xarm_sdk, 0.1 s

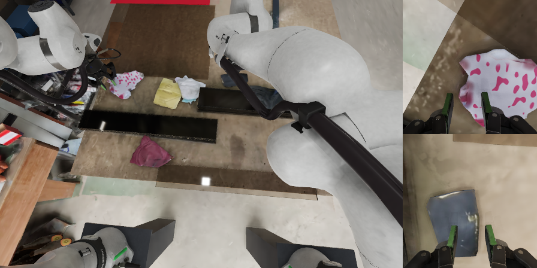R 743 -74 34, 0 -1 -100, 100 7 0, 42. L 637 481 37, 0 0 -100, 56 -83 0, 42. Camera 188 0 675, 35 7 -93, 8 -100 -4
right.set_servo_cartesian([743.2, -74.5, 34.4, -179.7, 0.4, 94.3])
right.set_gripper_position(390)
left.set_servo_cartesian([636.6, 480.9, 37.5, -179.7, 0.0, 33.9])
left.set_gripper_position(391)

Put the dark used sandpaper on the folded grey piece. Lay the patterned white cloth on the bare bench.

right.set_servo_cartesian([744.4, -75.4, 33.3, -179.8, 0.4, 94.2])
right.set_gripper_position(386)
left.set_servo_cartesian([636.9, 479.9, 35.9, -179.9, 0.2, 34.0])
left.set_gripper_position(384)
